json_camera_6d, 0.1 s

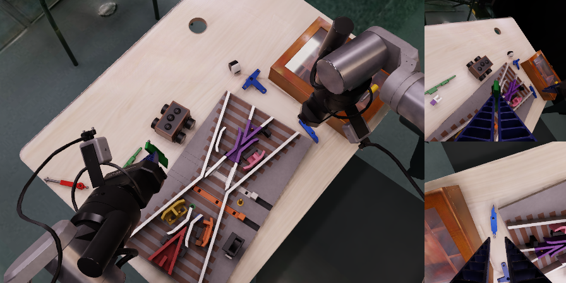R 228 -46 1017, 0 37 93, -82 53 -21, 25. L -112 26 852, 24 -54 80, 84 -29 -45, 7. Camera 1024, 0 -34 -94
{"right": {"position": [0.228, -0.046, 1.017], "rotation": [0.570, 0.763, -0.304, -0.822, 0.531, -0.207], "gripper": 0.025}, "left": {"position": [-0.112, 0.026, 0.852], "rotation": [-0.481, -0.786, -0.388, 0.843, -0.294, -0.450], "gripper": 0.007}}

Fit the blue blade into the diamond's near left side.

{"right": {"position": [0.232, -0.043, 1.026], "rotation": [0.563, 0.766, -0.311, -0.826, 0.530, -0.191], "gripper": 0.025}, "left": {"position": [-0.112, 0.026, 0.852], "rotation": [-0.482, -0.786, -0.388, 0.843, -0.295, -0.449], "gripper": 0.000}}
